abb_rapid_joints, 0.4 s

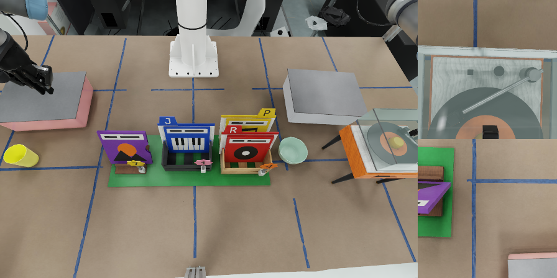R joints 64 -81 129 -114 128 35, 438 -452 302, 0 0 -100, 0 -100 0, 21. L joints -88 -114 -91 -69 -137 -92, 630 673 336, 0 0 -100, 100 -4 0, 15. Camera 853 14 801, -42 6 -91, 5 100 4
T_ROB_R: MoveAbsJ [64.4,-80.5,128.8,-114.4,128.1,35.2], vmax, fine, tool0;
T_ROB_R: g_MoveTo 21.4;
T_ROB_L: MoveAbsJ [-88.3,-113.8,-91.3,-68.6,-136.5,-92.0], vmax, fine, tool0;
T_ROB_L: g_MoveTo 14.6;

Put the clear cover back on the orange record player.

T_ROB_R: g_MoveTo 21.1;
T_ROB_L: MoveAbsJ [-86.5,-112.3,-89.9,-73.0,-136.4,-94.5], vmax, fine, tool0;
T_ROB_L: g_MoveTo 0.3;
